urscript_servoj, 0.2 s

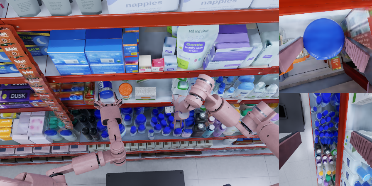R joints -41 89 60 -94 28 116 -34, 382 -125 97, 22 7 -97, 97 -1 22, 81. L joints -96 -110 149 -73 67 84 99, 510 185 43, 88 19 -43, -12 97 19, 70. Camera 0 39 1188, 41 -1 -91, -4 -100 0
servoj([-0.7190, 1.5571, 1.0435, -1.6471, 0.4833, 2.0242, -0.5848]) # right
rq_move(1) # right
servoj([-1.6804, -1.9151, 2.5937, -1.2732, 1.1671, 1.4687, 1.7266]) # left
rq_move(35) # left

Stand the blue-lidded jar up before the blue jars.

servoj([-1.6872, -1.9301, 2.5910, -1.2548, 1.1698, 1.4683, 1.7249]) # left
rq_move(58) # left
